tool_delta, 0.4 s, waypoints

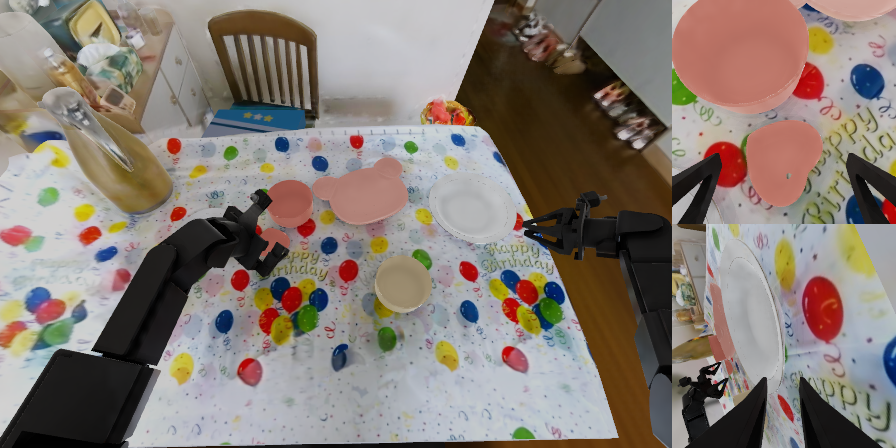R 415 553 314, -71 57 41, 49 82 -30, 25. L -143 562 294, 39 79 46, 76 0 -65, 99. Base. Camera 605, 0 86 51, 100 0 0

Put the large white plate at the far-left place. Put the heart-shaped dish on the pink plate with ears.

R503502501499500500501 L500501502500500500500 B500500500
